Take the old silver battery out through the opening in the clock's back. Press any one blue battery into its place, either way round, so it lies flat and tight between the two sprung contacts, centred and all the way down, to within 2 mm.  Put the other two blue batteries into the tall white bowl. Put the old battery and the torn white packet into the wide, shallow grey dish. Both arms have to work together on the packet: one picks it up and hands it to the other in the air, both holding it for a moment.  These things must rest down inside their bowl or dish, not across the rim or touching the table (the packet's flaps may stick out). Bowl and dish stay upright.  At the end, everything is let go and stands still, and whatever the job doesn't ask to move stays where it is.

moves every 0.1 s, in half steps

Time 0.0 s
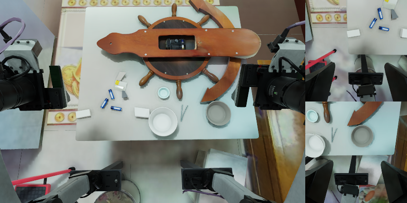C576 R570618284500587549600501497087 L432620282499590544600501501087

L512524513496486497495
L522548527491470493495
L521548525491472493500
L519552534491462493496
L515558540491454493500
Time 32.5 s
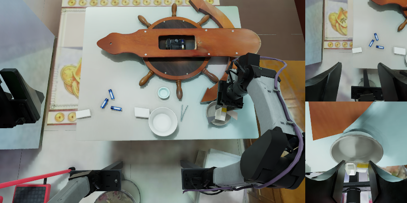C576 R576682287500600499598500481041 L433591276494566575600506503063

L497470506515500504500
L497482508510500503500
L497494508
L499502506
L498506502
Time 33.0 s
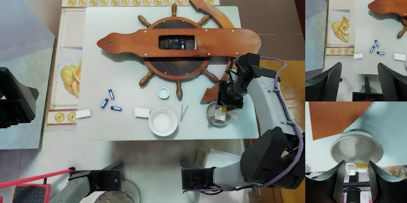C576 R576682287500600499598500481041 L433587277493560579600508503063

L500508500
L500510500
L500508500
L500504500
hold
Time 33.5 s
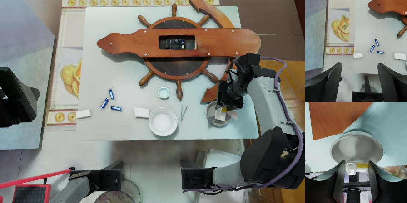C576 R576682287500600499598500481041 L433588277493561579600508503063

hold
R502516498
R504530497
R506538497
R506538501
R505532505
R503526508
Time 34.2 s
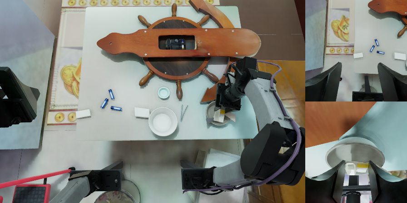C576 R576687286499600498598500480041 L433588277493561579600508503063

R503524506
R503524506
R503524504
R503522504
R501514504
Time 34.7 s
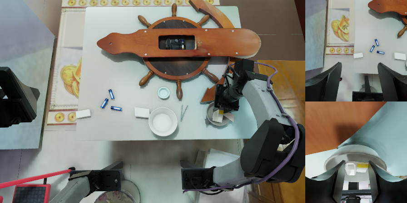C576 R576691286500600498598500480041 L433588277493561579600508503063

R502510502
R500506502
R500506500
R500506500
R500504500
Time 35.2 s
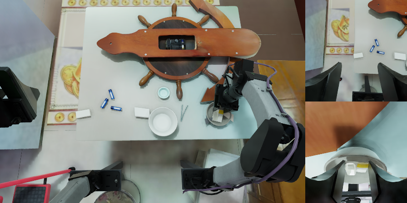C576 R576692286500600499598500480041 L433588277493561579600508503063

R500504500500498500514
R500502500500498500511
R500500500500500500509
hold
hold
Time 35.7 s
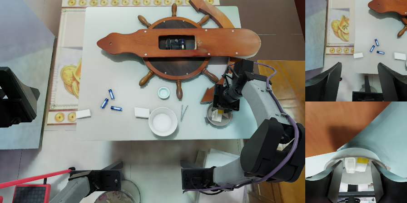C576 R576692286500600499598500481050 L433588277493561579600508503063

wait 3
R500468500
R500436500
R491410521504500503500
R481390543511500507500
R467406559515502510491
R453430561516502516491
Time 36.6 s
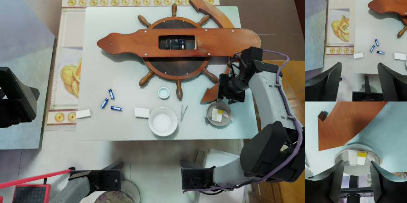C576 R577681294500600505598501481047 L433588277493561579600508503063

R442452562517502520494
R449470545511504519500
R450476553511504519494
R450476565515504518494
R446470584519504520500
